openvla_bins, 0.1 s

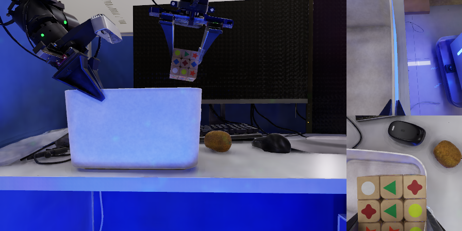R 28 -133 477, -15 89 43, 99 14 5, 56. L -130 -39 384, 67 74 -1, -10 7 -99, 3. Camera 115, -1 -100 -3

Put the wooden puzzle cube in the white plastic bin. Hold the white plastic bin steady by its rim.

119 136 130 129 128 128 45 128 128 128 128 128 128 0
